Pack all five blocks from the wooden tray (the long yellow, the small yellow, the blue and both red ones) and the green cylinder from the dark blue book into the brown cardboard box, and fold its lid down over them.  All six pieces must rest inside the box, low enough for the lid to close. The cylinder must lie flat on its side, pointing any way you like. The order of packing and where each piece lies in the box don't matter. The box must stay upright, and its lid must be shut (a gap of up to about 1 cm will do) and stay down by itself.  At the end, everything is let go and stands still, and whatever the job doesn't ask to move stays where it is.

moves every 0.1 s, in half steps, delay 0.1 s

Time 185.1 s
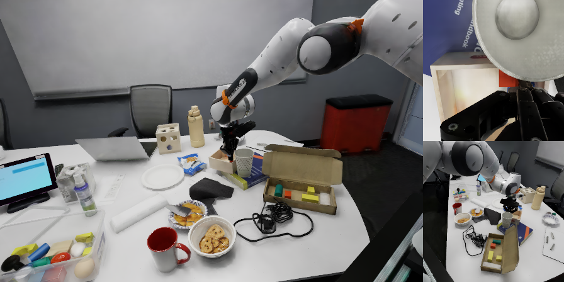C525 R511628473501600499440500420000e571505388

R490534511
R493528516
R496524519
R508524527
R520524534
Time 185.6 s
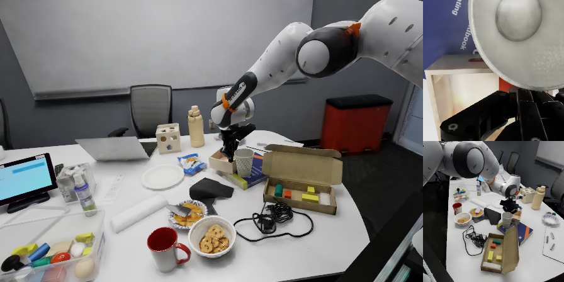C525 R511631473501600499440500420000e571507388

R532526542
R540526546
R542526546
R541526544
R533526537
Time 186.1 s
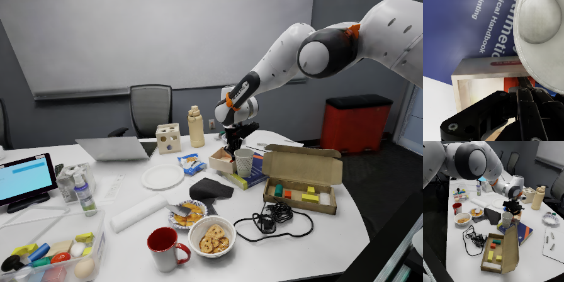C525 R516631478501600500439500421000e573507390

R525526529
R517526521
R512526516
R507494504
R503462497
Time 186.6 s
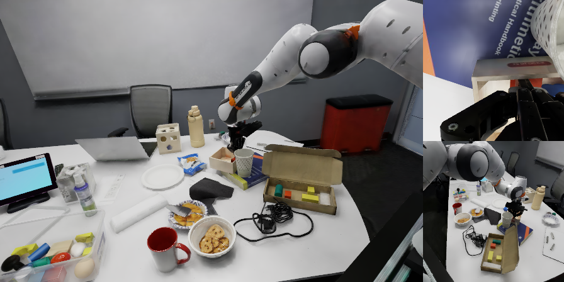C525 R520630482500600500438500421000e574508391

R502462501498496500540
R504462507498496500540
R501484506498496499540
R500504508498496499534
R496520507498496499524
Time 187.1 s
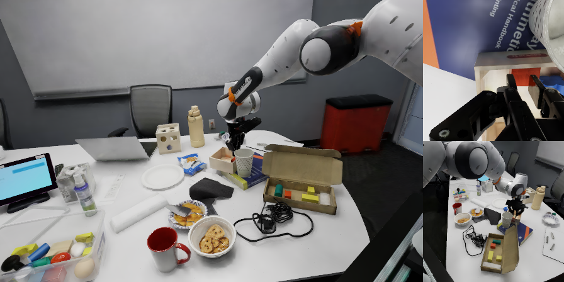C525 R519626483500600501439500421027e575506391

R491530506498496499514
R491528506498496499505
R491522506
R494512508
R496506507
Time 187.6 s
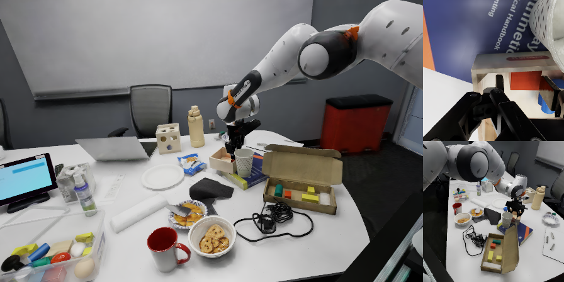C525 R518629482500600500439500421046e574508392

R496504507
R497504507
R497506507
R499506506
R501504504
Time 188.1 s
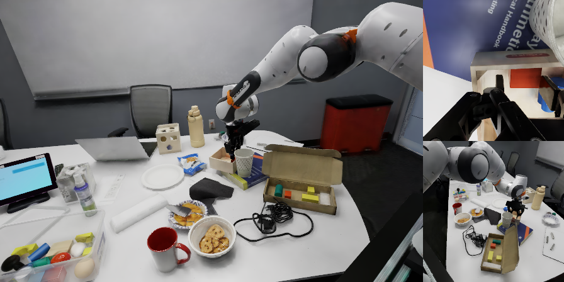C525 R517629483500600500439500421046e574510392

R503502503
hold
hold
hold
hold
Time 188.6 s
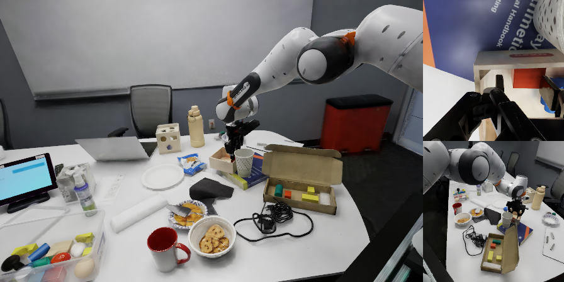C525 R518630484501600500440500420046e574511392

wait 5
R495498481
R492498467
R494500473
R498500484
R503498493
R505496497
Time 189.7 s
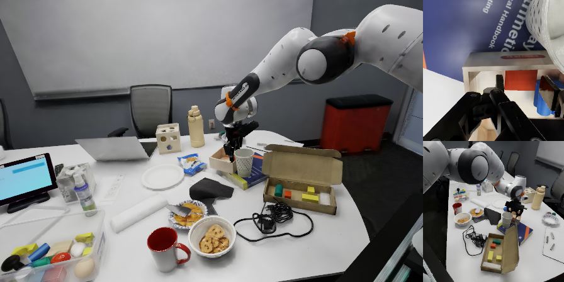C525 R516631481501600499441499419046e573511392

R505496497
R505496497
R505496497
R505496497
R503496495
R503496495
R501496496
R499496496
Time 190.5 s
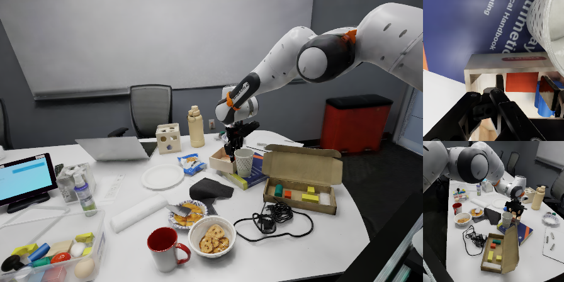C525 R517631481501600499440500420046e573510391

hold
hold
R496502499
R496502499
R496502501
